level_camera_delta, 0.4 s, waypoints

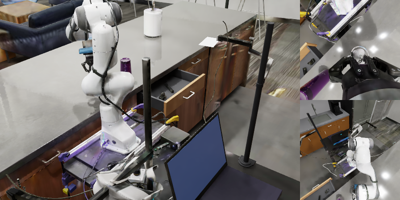R -338 901 1770, 13 93 -35, -99 9 -13, 37. Camera 1029, 0 52 86, 100 0 0

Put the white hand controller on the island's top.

R471544513495498501463
